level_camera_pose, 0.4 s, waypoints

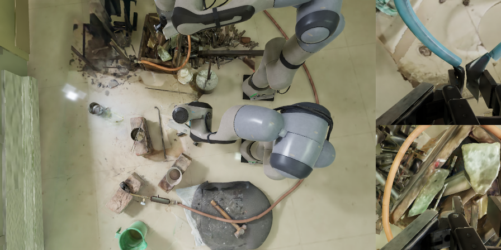R -91 779 551, -6 99 11, -87 0 -49, 30. L -11 1029 215, 6 97 25, -93 -4 36, 28. Camera 1141, 0 99 12, 100 0 0
R477695388494599511413500451030 L497757304506597525407496536028

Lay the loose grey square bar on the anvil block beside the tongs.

R473697387496600507414500449030 L493770319508596529412493546000
